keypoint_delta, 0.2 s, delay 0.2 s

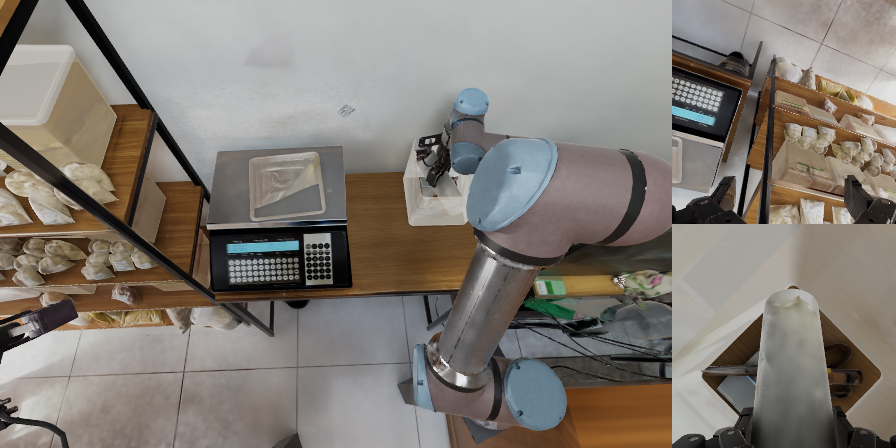R 318 906 590, 1 100 -2, -70 -1 -72, 64. L -410 482 85, -20 88 44, -92 -2 -38, 87. Camera 1018, 0 90 43, 100 0 0

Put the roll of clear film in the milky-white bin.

R499501499473499470529500528 L500500500496500498504500502
